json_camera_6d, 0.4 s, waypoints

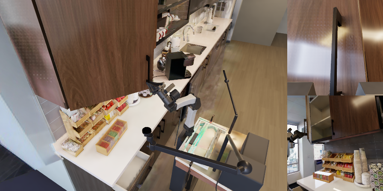R 32 -86 1276, -61 -79 -4, 60 -50 62, 16. Camera 1369, 0 -80 -60
{"arm": {"position": [0.032, -0.086, 1.276], "rotation": [0.515, -0.356, -0.780, 0.603, -0.496, 0.625], "gripper": 0.016}}

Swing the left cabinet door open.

{"arm": {"position": [0.048, -0.070, 1.250], "rotation": [0.501, -0.341, -0.795, 0.638, -0.476, 0.606], "gripper": 0.000}}
